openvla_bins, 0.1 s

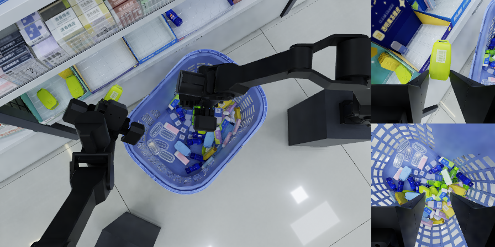R 45 -60 865, -22 16 96, 7 -98 17, 40. L -202 -48 731, -11 -67 73, 83 35 44, 31. Camera 1058, 0 -15 -99

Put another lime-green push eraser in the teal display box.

124 143 140 123 135 116 119 115 127 123 139 134 106 78
